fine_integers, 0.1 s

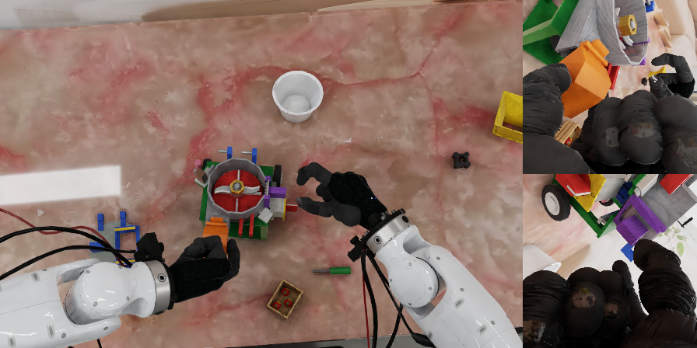R 427 -120 167, 13 98 -14, -99 14 1, 20, tips 14 -129 196, 10 -163 196, 8 -122 129, 21 -120 123, 32 -118 111. L 352 33 154, 65 -10 -76, -13 -99 2, 38, tips -12 118 190, -12 171 193, -1 122 126, 9 123 120, 18 125 100. Camera 79 -20 1214, 34 -3 -94, -9 -100 0
42679,-12030,16701,-11978,13837,10516,2042,1410,-12937,19638,957,-16325,19573,824,-12168,12941,2121,-12034,12316,3155,-11788,11124,35209,3348,15385,28786,-1731,10725,3773,-1220,11761,19044,-1204,17088,19332,-76,12178,12560,884,12284,11977,1785,12463,10038

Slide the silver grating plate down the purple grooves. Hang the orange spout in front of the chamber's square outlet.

42681,-12034,16705,-11986,13837,10511,2308,1433,-12952,19627,968,-16299,19559,824,-12169,12940,2121,-12034,12316,3154,-11789,11122,35010,3424,14830,27869,-1640,12538,2906,-1239,11765,19042,-1223,17119,19343,-85,12179,12548,879,12285,11972,1783,12464,10037
